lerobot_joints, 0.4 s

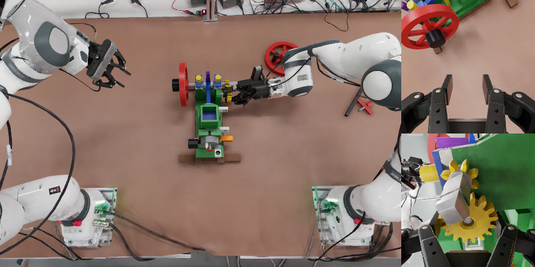R joints 9 44 14 -116 96 99 -61, 438 -63 131, -19 98 5, -14 3 -99, 69. L joints 16 -21 -28 -139 -41 118 131, 423 320 300, -1 -42 -91, -86 47 -21, 43. Camera -47 30 1042, 33 2 -94, -1 -100 -3
{"right_j1.pos": 9.2, "right_j2.pos": 43.5, "right_j3.pos": 13.6, "right_j4.pos": -115.6, "right_j5.pos": 95.7, "right_j6.pos": 99.0, "right_j7.pos": -61.1, "right_grip.pos": 78, "left_j1.pos": 16.3, "left_j2.pos": -21.3, "left_j3.pos": -27.7, "left_j4.pos": -138.8, "left_j5.pos": -40.8, "left_j6.pos": 117.8, "left_j7.pos": 130.8, "left_grip.pos": 49}

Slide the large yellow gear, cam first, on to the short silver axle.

{"right_j1.pos": 9.9, "right_j2.pos": 44.0, "right_j3.pos": 14.1, "right_j4.pos": -114.7, "right_j5.pos": 96.3, "right_j6.pos": 99.8, "right_j7.pos": -60.6, "right_grip.pos": 32, "left_j1.pos": 16.3, "left_j2.pos": -21.3, "left_j3.pos": -27.7, "left_j4.pos": -138.8, "left_j5.pos": -40.8, "left_j6.pos": 117.8, "left_j7.pos": 130.8, "left_grip.pos": 49}
